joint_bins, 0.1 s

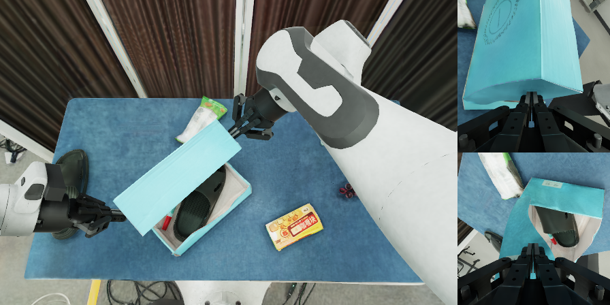R joints 8 19 4 -107 41 112 -15, 555 8 244, -22 59 -78, -66 -68 -32, 1. L joints 22 -25 5 -159 -45 111 42, 333 248 241, 12 -71 -70, -61 -61 51, 1. Camera 256 -8 868, 36 4 -93, 9 -100 -1

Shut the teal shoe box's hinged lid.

127 128 127 121 127 131 125 1 126 135 128 124 123 131 133 1
